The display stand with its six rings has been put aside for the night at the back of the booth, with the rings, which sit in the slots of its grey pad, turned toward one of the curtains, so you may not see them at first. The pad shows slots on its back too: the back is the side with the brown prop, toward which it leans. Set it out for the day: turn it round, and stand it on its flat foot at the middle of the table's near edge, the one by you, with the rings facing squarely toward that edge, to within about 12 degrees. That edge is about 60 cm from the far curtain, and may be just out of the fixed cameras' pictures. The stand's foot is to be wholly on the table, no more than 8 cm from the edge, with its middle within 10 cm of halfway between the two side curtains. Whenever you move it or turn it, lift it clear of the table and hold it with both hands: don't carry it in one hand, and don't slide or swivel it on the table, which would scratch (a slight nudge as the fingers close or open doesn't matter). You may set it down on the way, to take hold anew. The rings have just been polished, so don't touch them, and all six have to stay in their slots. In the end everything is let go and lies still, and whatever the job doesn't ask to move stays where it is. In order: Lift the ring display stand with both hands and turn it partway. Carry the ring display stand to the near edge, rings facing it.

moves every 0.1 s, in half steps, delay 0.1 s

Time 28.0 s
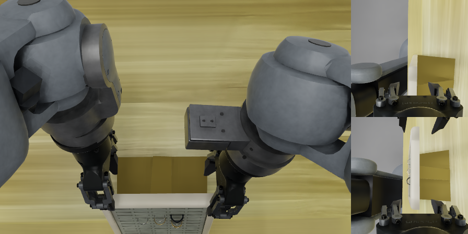C592 R512650218481586454500547588059e583527215 L476650220506582443501557582059e433523212

R504494507 L498494511
hold
hold
hold
hold
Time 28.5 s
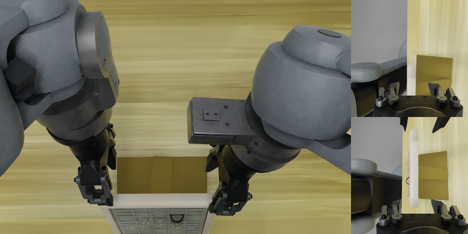C592 R512648220481587454500547588059e583525214 L475649222506583444501556583059e434522211

hold
hold
hold
hold
hold
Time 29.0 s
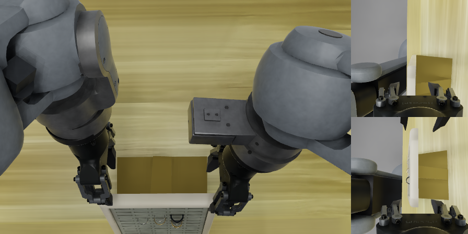C592 R512648220481587454500547588059e584525214 L475649222506583444501556583059e434522211

hold
hold
hold
hold
hold
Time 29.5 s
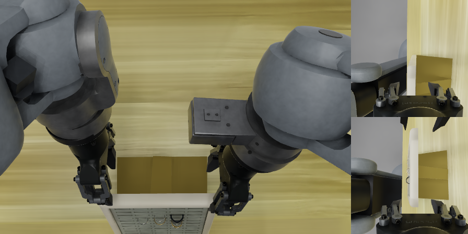C592 R512648220481587454500547588059e584525214 L475649222506583444501556583059e434522211

done
